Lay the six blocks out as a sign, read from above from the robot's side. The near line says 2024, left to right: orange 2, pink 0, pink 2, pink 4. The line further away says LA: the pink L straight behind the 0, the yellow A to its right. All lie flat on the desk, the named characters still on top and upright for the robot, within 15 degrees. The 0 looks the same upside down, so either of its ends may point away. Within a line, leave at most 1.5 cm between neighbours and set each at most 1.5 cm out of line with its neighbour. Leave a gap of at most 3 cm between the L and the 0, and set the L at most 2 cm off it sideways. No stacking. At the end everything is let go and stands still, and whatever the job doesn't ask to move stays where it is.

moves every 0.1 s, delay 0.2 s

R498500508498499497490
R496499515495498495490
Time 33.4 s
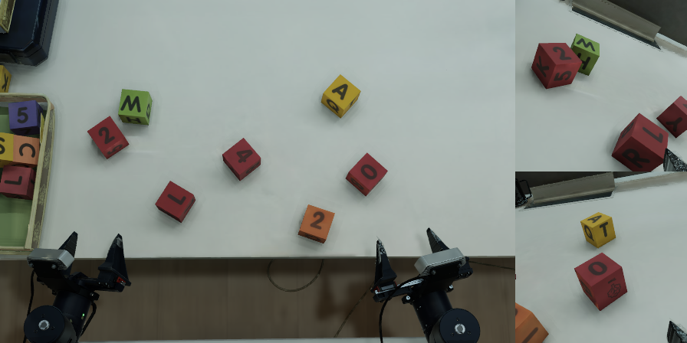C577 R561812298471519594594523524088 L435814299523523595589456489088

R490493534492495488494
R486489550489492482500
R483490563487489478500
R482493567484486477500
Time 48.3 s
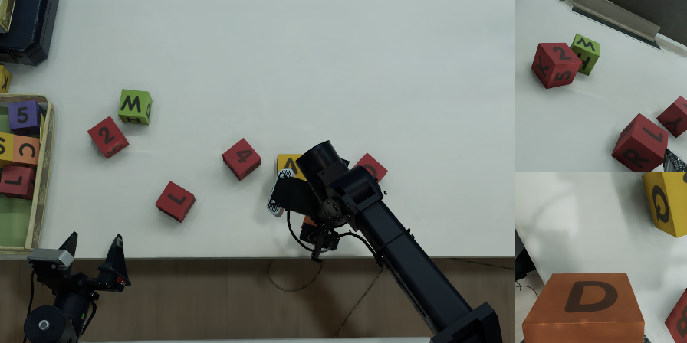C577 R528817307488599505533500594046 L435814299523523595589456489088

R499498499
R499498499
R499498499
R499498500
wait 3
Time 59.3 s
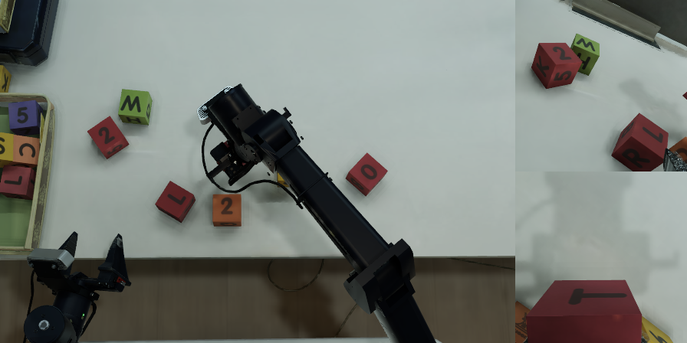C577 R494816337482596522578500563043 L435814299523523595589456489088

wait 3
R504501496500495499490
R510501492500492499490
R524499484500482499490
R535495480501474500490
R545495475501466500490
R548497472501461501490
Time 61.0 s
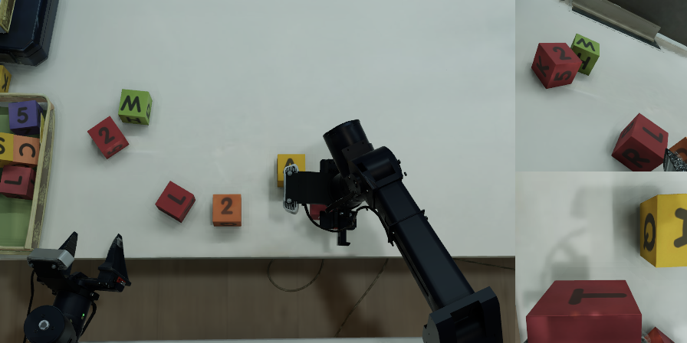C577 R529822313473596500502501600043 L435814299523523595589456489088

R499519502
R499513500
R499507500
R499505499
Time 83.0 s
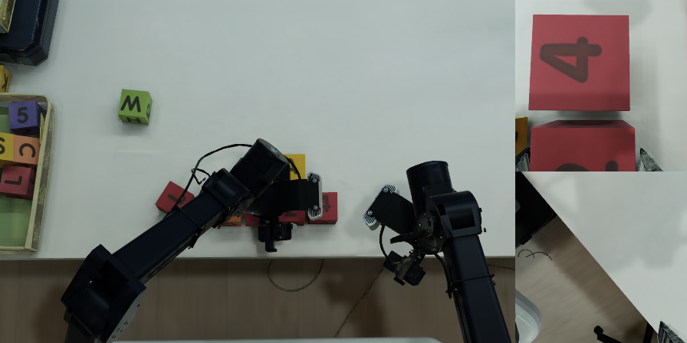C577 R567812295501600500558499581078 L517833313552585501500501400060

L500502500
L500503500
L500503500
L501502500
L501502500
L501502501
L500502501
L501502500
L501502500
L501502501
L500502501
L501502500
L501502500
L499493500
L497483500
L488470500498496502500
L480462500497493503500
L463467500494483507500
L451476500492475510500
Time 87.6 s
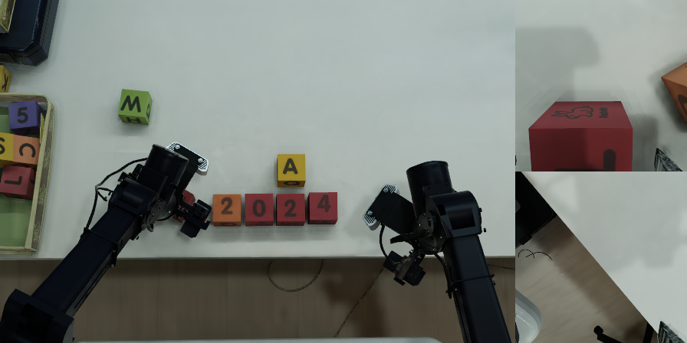C577 R567812295501600500558499581078 L465832317513597522585500448078

L500502501501500499460
L500501500501500500461
L501501500500500500480
L500500500500500500485
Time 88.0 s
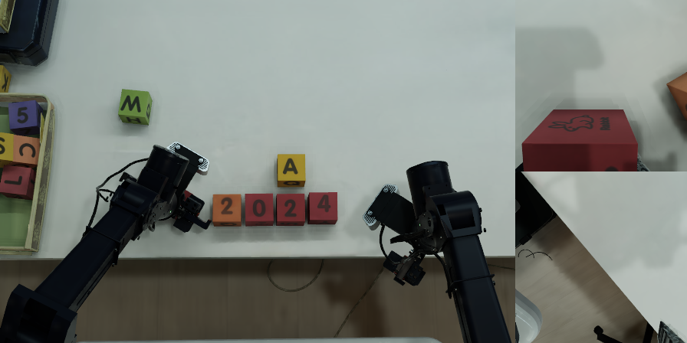C577 R567812295501600500558499581078 L465834318514596523585500448044

L500500500500500500485
L500500500500500500485
L500491499
L500483499
L499468498
L498458497
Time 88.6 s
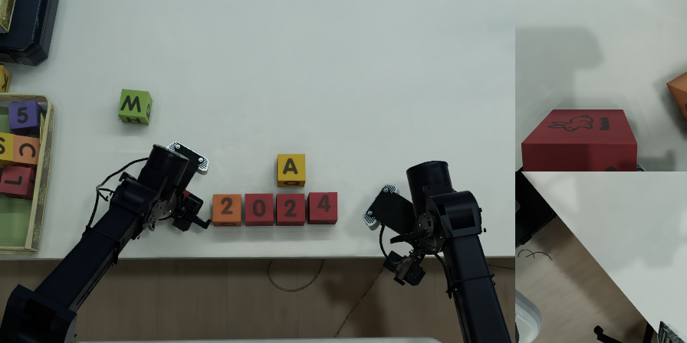C577 R567812295501600500558499581078 L465832318514596523586500448042

L498462496
L498472495
L498487495
L499494497
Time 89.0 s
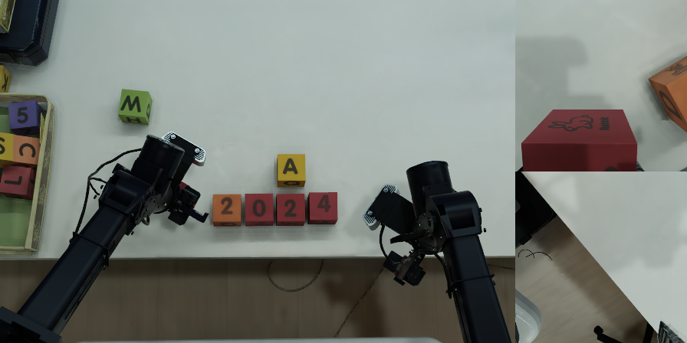C577 R567812295501600500558499581078 L465819318514596524586500449042

L500499498
hold
hold
hold
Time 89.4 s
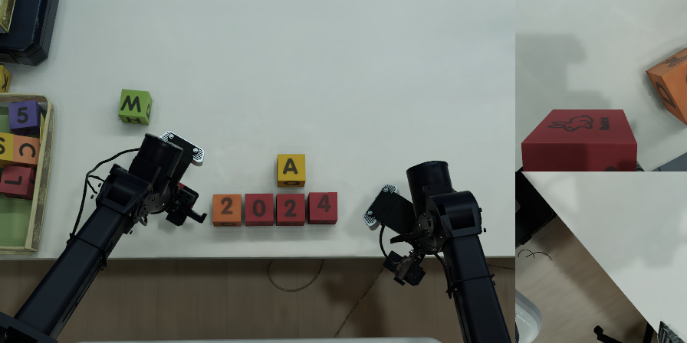C577 R567812295501600500558499581078 L464817317513596523586500449042

hold
L506499502501505500490
L510499504500508500490
L523499509499519501490
L533501511498527502490
L542502513498535501490
L545501514498539501490
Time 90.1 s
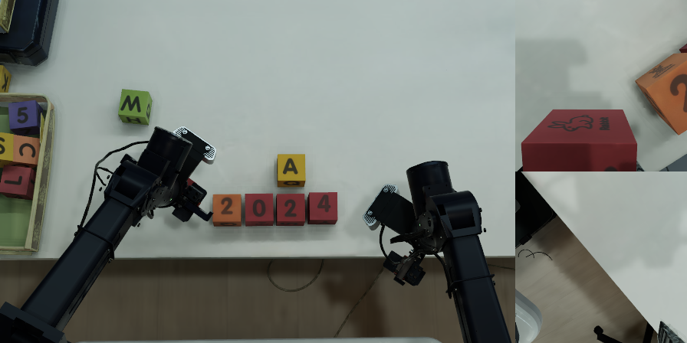C577 R567812295501600500558499581078 L470816320516596521578501437042

L546501514499541500490
L546501512499542499490
L542504510499538498490
L539508509499535498490
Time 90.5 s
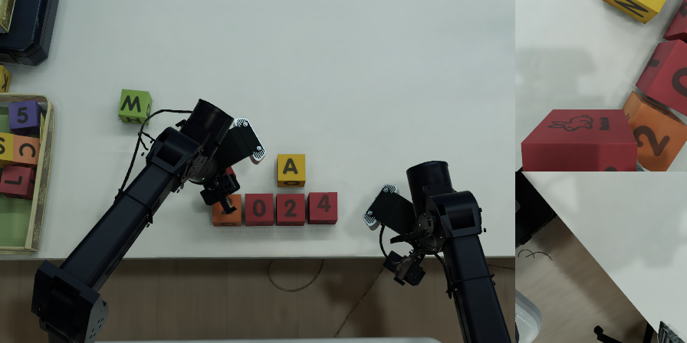C577 R567812295501600500558499581078 L487816327523597511541501409042

L530521504499525498490
L523532501499517498490
L515532500499509498490
L511528501500504498490
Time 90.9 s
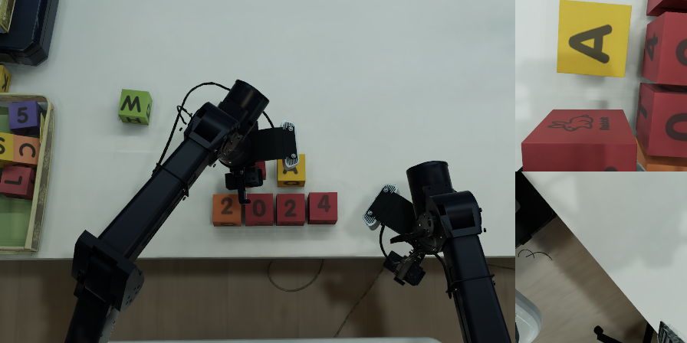C577 R567812295501600500558499581078 L500822331527596501506500400042

L508518500
L507512500
L504507500
L502506499
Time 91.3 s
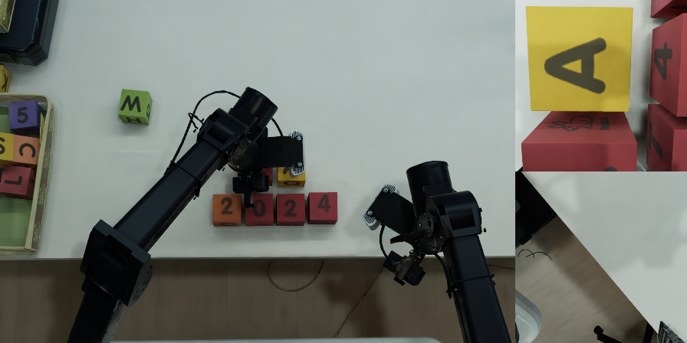C577 R567812295501600500558499581078 L503831331527596500501500400042

L502505499
L502503499
L502502499499500499519
L501502499499501499519
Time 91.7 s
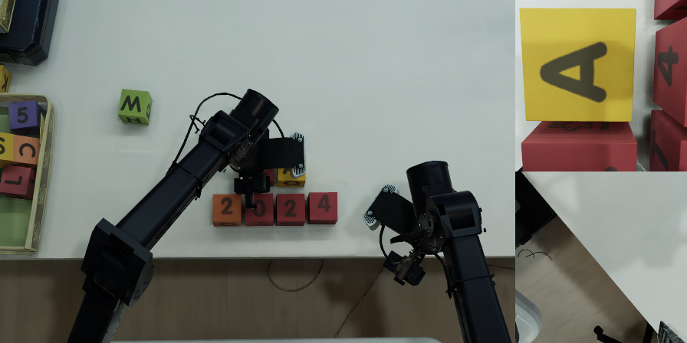C577 R567812295501600500558499581078 L503832331527596500501500400042

L501502499499501499514
L501502499
L501502498
L501502498
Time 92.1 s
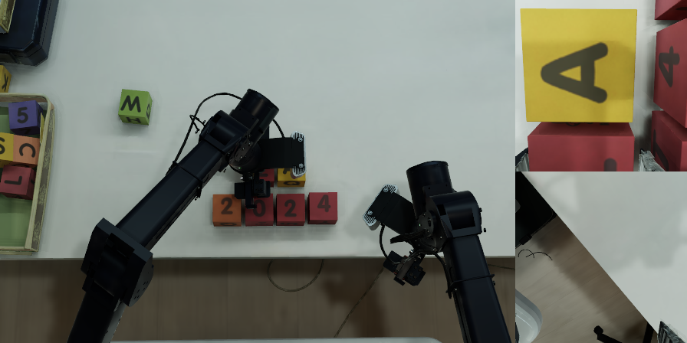C577 R567812295501600500558499581078 L503832331528596501501500400060

L502501499
L502500499
L502501499
L501501499
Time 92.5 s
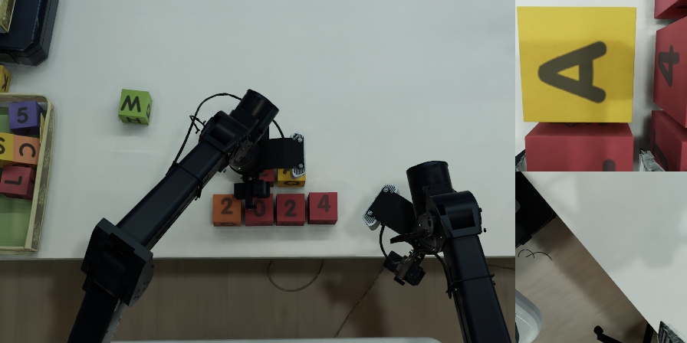C577 R567812295501600500558499581078 L503833331527596500501500400060

L501501499
L501501499
L502501499
L501501499
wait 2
L501500499
L502500499
L501500499
hold
L499492499
L499484499
L497472498
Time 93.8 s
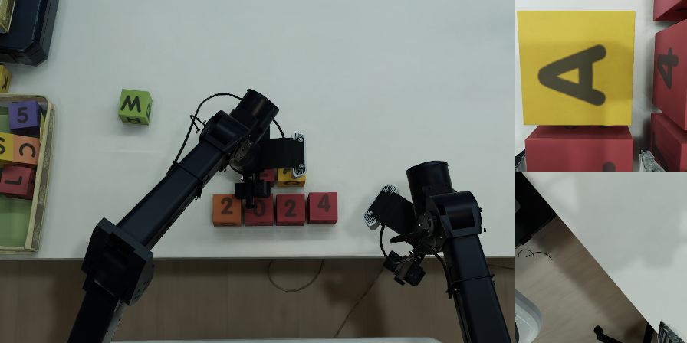C577 R567812295501600500558499581078 L504833331528596500500500400060

L495465496
L485467488499499499500
L477473481499497499500
L464482472499495500518
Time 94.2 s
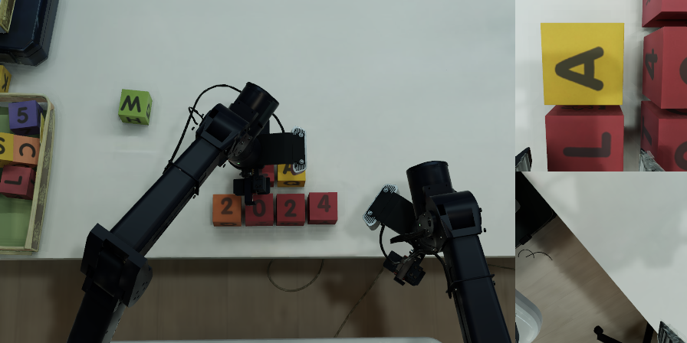C577 R567812295501600500558499581078 L503823330528596500500500400060

L457489465500494500518
L452491462501494500511
L451491463502493499500
L449491462501493499500
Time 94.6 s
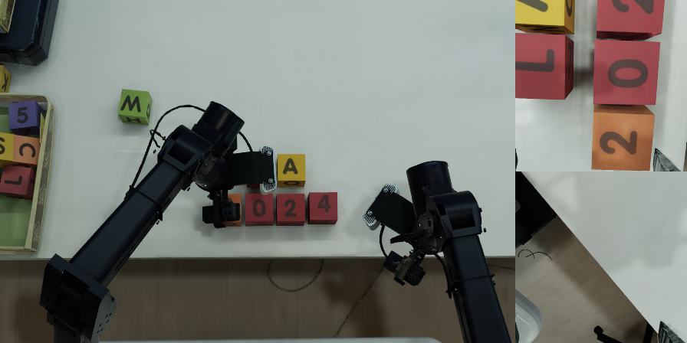C577 R567812295501600500558499581078 L488817318528596500505498400077

L449492461501493500500
L454493463500494500500
L457494465500495500500
L469497474499497500500
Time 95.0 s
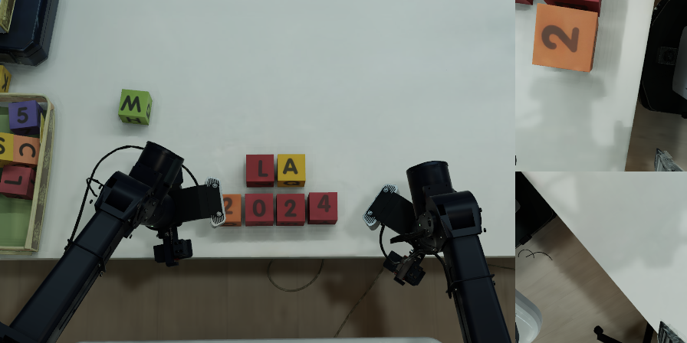C577 R567812295501600500558499581078 L468813304528596504515500401078

L481498482499498500500
L493500491
L498500495
L500501498
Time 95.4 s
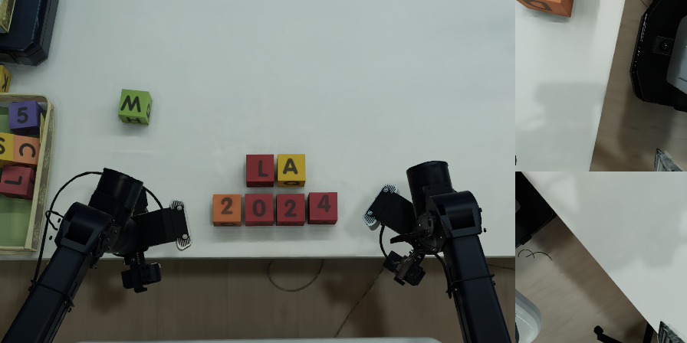C577 R567812295501600500558499581078 L458812295527596506520500402078

L500501498
hold
hold
hold
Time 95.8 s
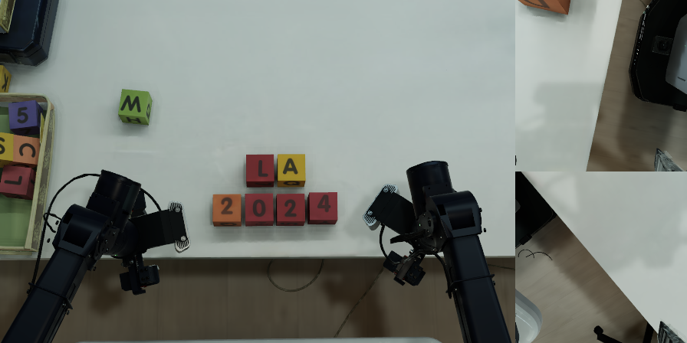C577 R567812295501600500558499581078 L457812295527596506520500402078

hold
hold
hold
hold
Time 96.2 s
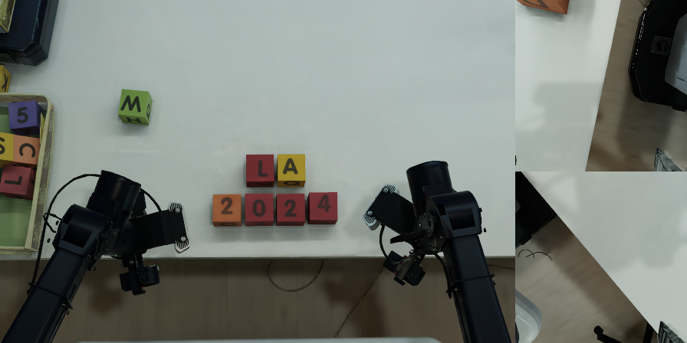C577 R567812295501600500558499581078 L457812295528596505520500402078

hold
hold
hold
hold
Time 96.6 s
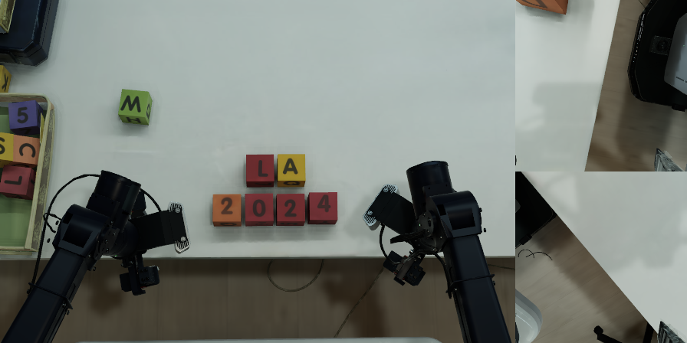C577 R567812295501600500558499581078 L457812294528596505520500402078

done
